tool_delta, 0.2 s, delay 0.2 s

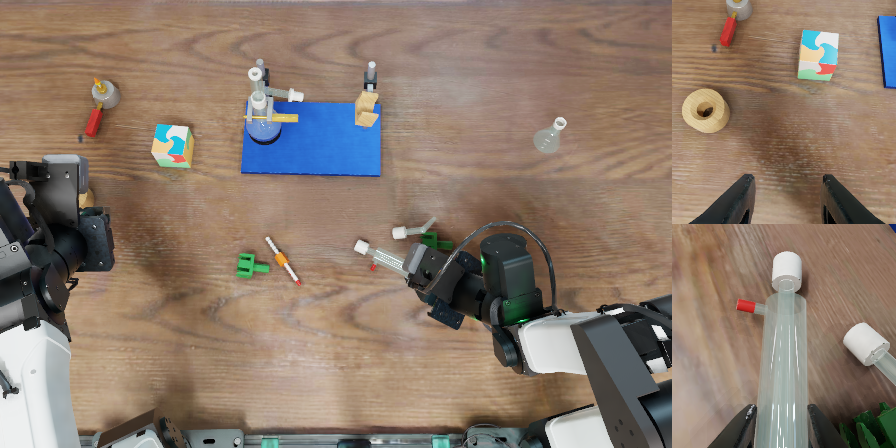R 128 886 226, -61 65 45, 44 -20 88, 24. L -297 709 253, 0 75 67, 100 -2 2, 32. Camera 906, 1 95 32, 100 -1 0

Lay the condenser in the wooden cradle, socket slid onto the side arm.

R541508475502506502476 L498547498474516471511
